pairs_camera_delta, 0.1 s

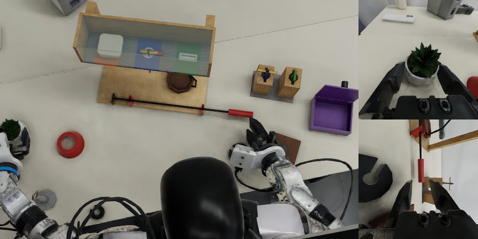R 174 19 1076, -30 -66 69, 8 -73 -67, 33. L -405 31 1088, -14 -71 69, 99 -15 4, 58. Camera 1085, 0 -27 -96

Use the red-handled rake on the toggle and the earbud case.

R: position x=-3 y=-2 z=-2 rotation rx=+0.8 ry=-0.3 rz=-0.3 grip=+1 | L: position x=+0 y=+0 z=+0 grip=-41
